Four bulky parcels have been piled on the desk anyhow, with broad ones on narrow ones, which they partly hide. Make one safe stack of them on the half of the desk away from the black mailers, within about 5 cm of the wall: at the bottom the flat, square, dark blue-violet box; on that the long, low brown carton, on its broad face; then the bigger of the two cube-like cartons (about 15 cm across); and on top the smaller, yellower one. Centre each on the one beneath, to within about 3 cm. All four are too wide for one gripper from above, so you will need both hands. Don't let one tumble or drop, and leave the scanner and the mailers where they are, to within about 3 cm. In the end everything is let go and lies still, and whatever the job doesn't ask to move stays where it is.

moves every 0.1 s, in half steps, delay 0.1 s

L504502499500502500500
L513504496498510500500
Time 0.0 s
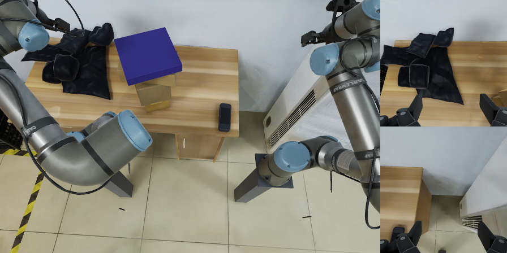C564 R623665415501588548600501495087 L379662427501587550600500497088

L527510491496520499500
L542512487496530499500
L556514482496538499500
L567516478496548499500
L576518473497554496500
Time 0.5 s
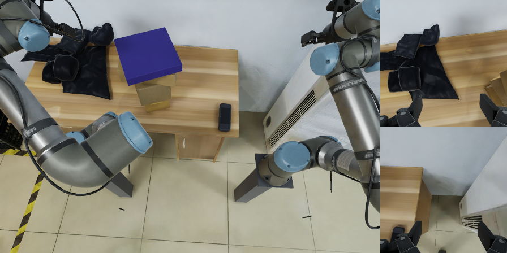C564 R623665415501588548600501495087 L387665424512588546597499477088

L582514470499558494500
L587510465501560494500
L589508462503560491500
L589504460507560491500
L585500461510558490500
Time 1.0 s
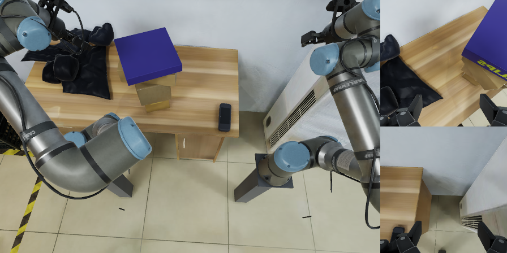C564 R623665415501588548600501495087 L406668416535587535577495437088

L583498461512556490500
L575494463514550489500
L569492464514544487500
L557490468512538490500
L548492473511530492500
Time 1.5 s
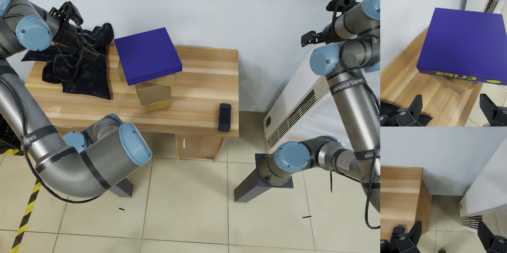C564 R623665415501588548600501495087 L423668408554580525546497411088

L535492482509522494500
L520496488505514495500
L509498494502506498500
hold
hold
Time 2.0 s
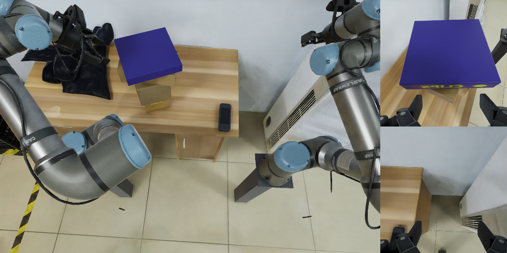C564 R623665415501588548600501495087 L429667405561577521534500406088

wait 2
R494500503500496500500
R478498512498488500500
R450496527496474501500
R422492540494462499500
R395492548494448499500
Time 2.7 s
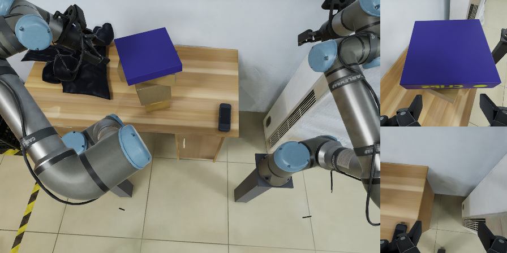C564 R618665418496589546600502505087 L429667405560577521534500406088

R371492553494438501500
R351494554494428503500
R331494553496422503500
R316494550499416504500
R302496542499412506500
